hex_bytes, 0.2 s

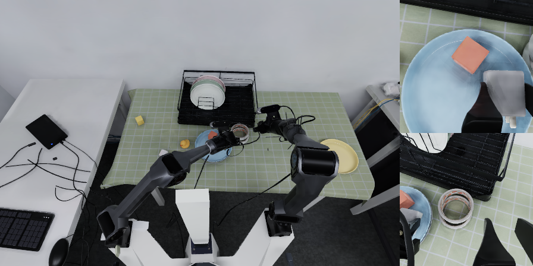R 263 825 590, -18 75 63, 96 0 27, 35. L 82 927 562, -2 89 47, 100 -1 7, 44. Camera 978, -2 83 55, 100 3 0

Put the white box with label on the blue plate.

800800800800800800A2F8087FC7FB800800800FFF
